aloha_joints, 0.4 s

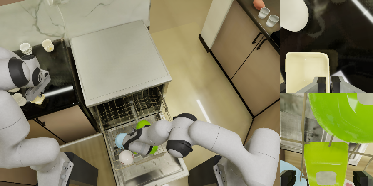R joints 66 91 10 -75 78 171 90, 172 52 -316, -20 32 -93, -84 -54 0, 78. L joints 8 26 12 -134 8 143 -20, 415 647 29, -32 8 -94, 92 -22 -33, 8. Camera -155 1 1207, 45 2 -89, 3 -100 -1
[0.134, 0.461, 0.202, -2.335, 0.142, 2.500, -0.348, 0.10, 1.157, 1.586, 0.168, -1.308, 1.369, 2.982, 1.570, 1.00]

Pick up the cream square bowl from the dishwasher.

[0.143, 0.484, 0.199, -2.313, 0.135, 2.500, -0.346, 0.00, 1.135, 1.502, 0.186, -1.399, 1.396, 2.985, 1.533, 1.00]
